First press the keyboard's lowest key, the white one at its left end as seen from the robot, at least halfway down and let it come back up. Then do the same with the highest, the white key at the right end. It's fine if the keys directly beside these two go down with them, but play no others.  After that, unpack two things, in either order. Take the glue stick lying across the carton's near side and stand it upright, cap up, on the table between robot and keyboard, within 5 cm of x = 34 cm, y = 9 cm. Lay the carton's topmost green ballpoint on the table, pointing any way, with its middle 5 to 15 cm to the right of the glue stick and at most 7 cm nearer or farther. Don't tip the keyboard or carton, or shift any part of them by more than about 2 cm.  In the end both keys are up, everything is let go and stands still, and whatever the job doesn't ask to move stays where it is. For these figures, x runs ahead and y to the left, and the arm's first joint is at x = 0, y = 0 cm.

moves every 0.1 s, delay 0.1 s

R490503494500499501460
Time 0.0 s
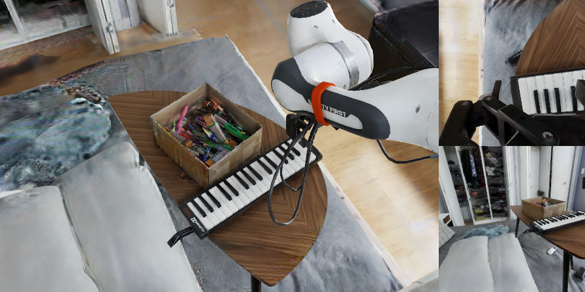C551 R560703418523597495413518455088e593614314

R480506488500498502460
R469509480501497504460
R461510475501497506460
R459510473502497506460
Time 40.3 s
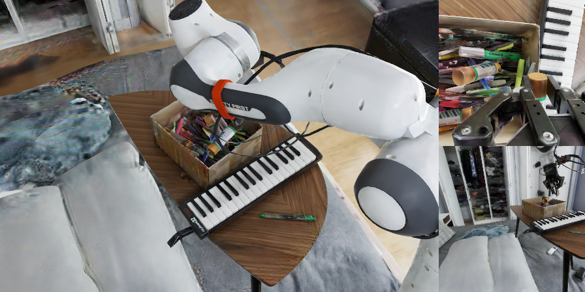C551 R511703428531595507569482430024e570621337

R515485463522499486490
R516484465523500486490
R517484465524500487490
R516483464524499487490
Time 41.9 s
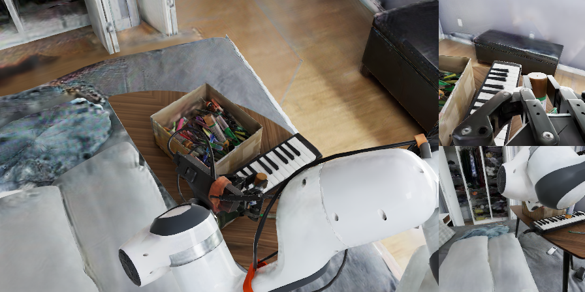C551 R525698383567524570573494432024e574617317

R507503469517498493490
R507509467518498492490
R506519472516499494490
R504527478513499495490
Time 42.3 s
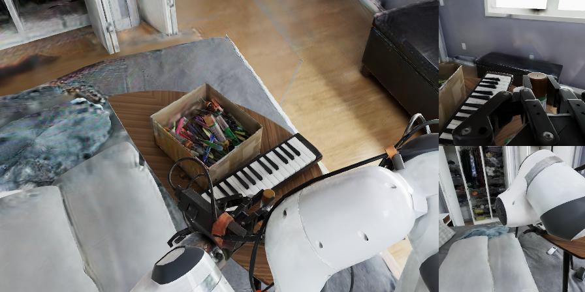C551 R527701375567509574575496433024e569618317

R502533487509501498490
R501532493507502500490
R500524496505503502490
R499519496504503503490
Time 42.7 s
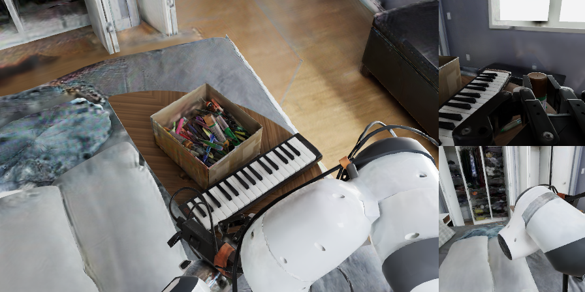C551 R529712371565500576576496435024e559622320

R497515497503503504490
R496510498503503504490
R495509498503503505490
R495509498502503505490
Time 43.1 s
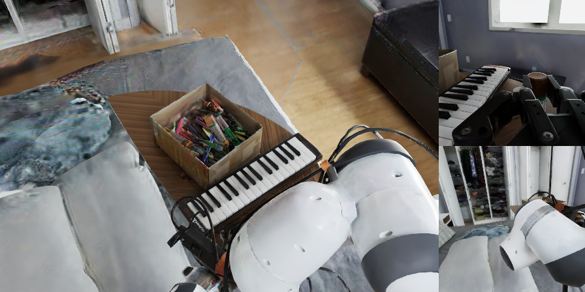C551 R529717371565499576576496435024e554625321

R496510499502503505490
R496510499502503505490
R496508499502503505490
R496508499502503505490
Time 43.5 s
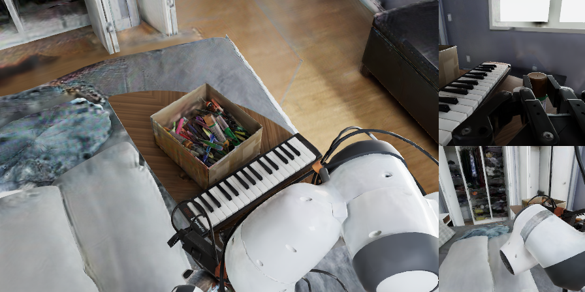C551 R529719370565499576576496435024e552626322

R496508499502503505490
R496507500502503505490
R497504500502503504490
R497503500502503504490
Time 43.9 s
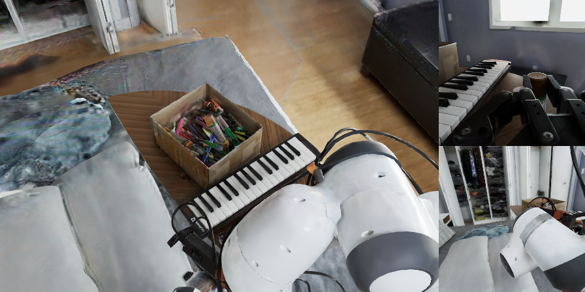C551 R529721370564499576576496436024e551627322

R497503500502503504490
R497503500502503504490
R497503500502503504490
R497503499502503504490
R497503498501502503490
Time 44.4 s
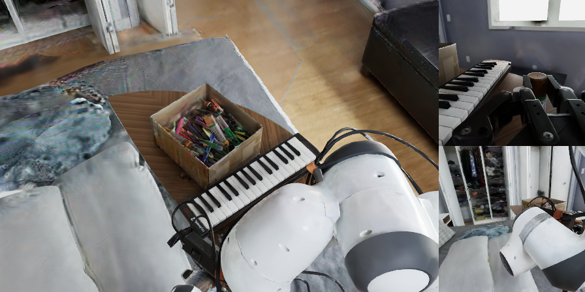C551 R528721371566499575575498434024e551627322

R498503497
R498503496
R499503496
R499503497
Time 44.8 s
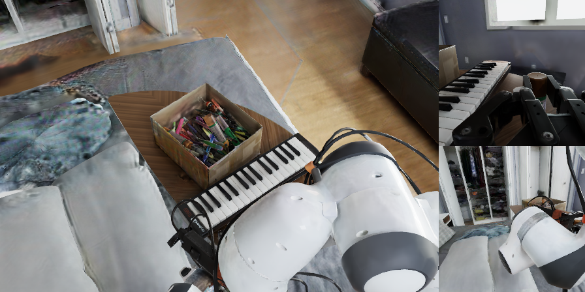C551 R528721371566499575575500434024e550627323

R499503497
R499503497
R500502499499501501526
R501501500499501501526
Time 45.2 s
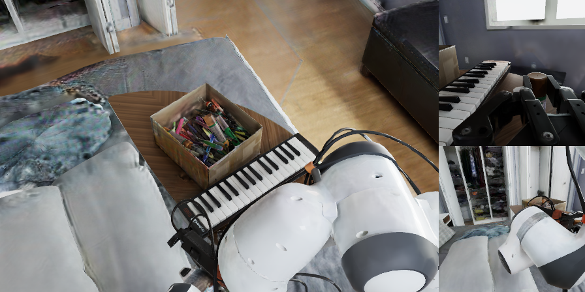C551 R528721371566499575575500434024e550627323

R501501500499500500526
R502498501500500500518
R497494495500500500509
R491490489
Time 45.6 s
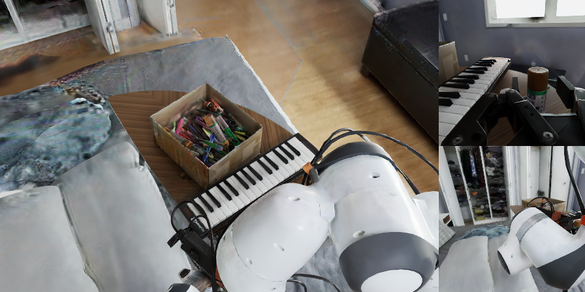C551 R528723370567501575575500433050e549628323

R487484483
R484479480
R484468479
R485460480501501497500
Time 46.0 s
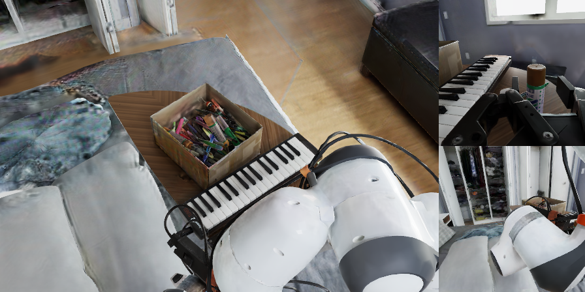C551 R523721366566502575575502434050e549628321

R488459483501501496500
R491460486500501496500
R496469492499501497500
R501476496499500497500
